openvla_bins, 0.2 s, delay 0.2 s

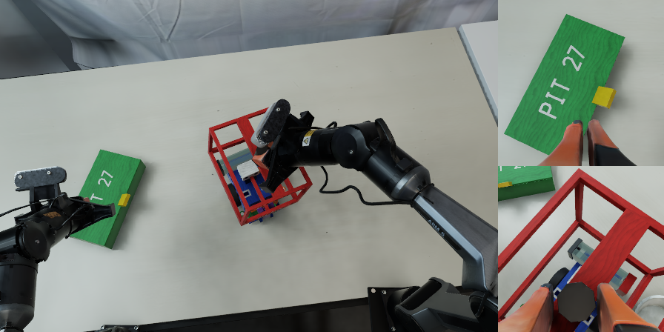R 26 -25 697, -59 3 81, 47 -80 38, 23. L -317 73 714, -4 -17 98, 99 -13 1, 0. Camera 867, -4 -39 -92

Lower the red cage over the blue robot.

126 130 131 128 128 128 0 128 128 128 128 128 128 0
